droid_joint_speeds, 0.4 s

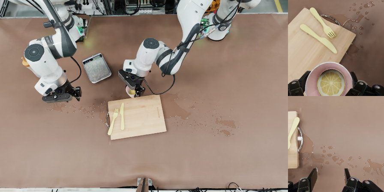R joints 9 6 7 -127 -5 144 13, 566 -371 191, 17 1 -98, 12 -99 1, 53. L joints -49 38 -3 -100 8 165 -7, 493 -70 110, 30 -32 -90, -76 -65 -2, 74. Camera 861 26 1043, -34 -2 -94, 0 100 -2

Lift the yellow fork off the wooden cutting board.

[0.24, 0.27, -0.07, 0.14, -0.50, 0.29, 0.85, 0.41, 0.13, -0.02, 0.07, -0.07, -0.03, 0.04, -0.01, 0.60]
